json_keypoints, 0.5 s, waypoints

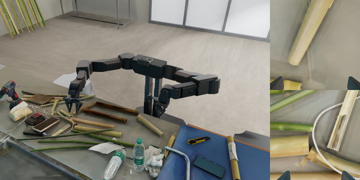R 753 -231 117, 49 13 -87, 23 -97 -2, 52. L 503 285 138, 14 -10 -98, -98 -13 -13, 64. Base. Camera 1524 688 1059, -71 -41 -56, -50 87 0
{"right": {"points": [694.8, -246.6, 220.5, 744.8, -196.5, 117.2, 761.2, -266.1, 116.1]}, "left": {"points": [485.6, 297.3, 256.0, 461.5, 279.5, 132.4, 544.3, 290.4, 143.4]}, "base": [0.0, 0.0, 0.000]}

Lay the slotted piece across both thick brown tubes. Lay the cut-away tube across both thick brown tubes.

{"right": {"points": [769.0, -254.8, 183.8, 832.8, -227.2, 79.6, 822.2, -298.7, 79.2]}, "left": {"points": [486.6, 166.9, 205.5, 458.8, 175.5, 81.5, 539.7, 149.7, 91.0]}, "base": [-0.1, 0.0, 0.000]}
